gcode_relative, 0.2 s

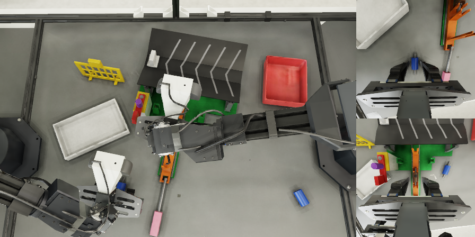R 43 11 83, 34 -7 -94, -20 -98 0, 42. L -95 150 17, 34 -8 -94, -22 -98 1, 43. Camera -146 -1 780, 30 0 -95, -1 -100 0

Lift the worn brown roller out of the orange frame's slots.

T1 G91 G1 X0.0 Y0.0 Z0.0 A0.0 B0.0 C0.0 S43.9
T2 G91 G1 X0.1 Y-0.2 Z14.4 A0.2 B-0.1 C0.0 S43.9
